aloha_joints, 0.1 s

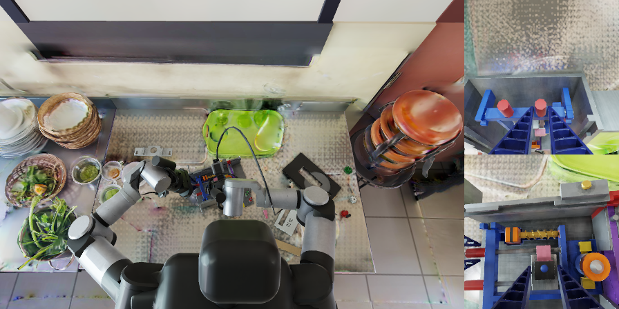R joints -70 -31 69 -106 -38 75 -17, 410 42 55, 50 26 -83, 33 -94 -9, 32. L joints -43 58 -38 -102 77 68 -61, 402 139 48, 14 -38 -91, 94 34 0, 19. Camera 44 -2 1171, 41 -2 -91, 0 -100 2
[-0.744, 1.006, -0.661, -1.772, 1.349, 1.187, -1.066, 0.18, -1.218, -0.545, 1.205, -1.857, -0.655, 1.311, -0.295, 0.31]

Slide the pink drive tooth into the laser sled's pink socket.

[-0.746, 1.021, -0.654, -1.784, 1.363, 1.194, -1.069, 0.18, -1.222, -0.560, 1.196, -1.894, -0.664, 1.335, -0.285, 0.31]
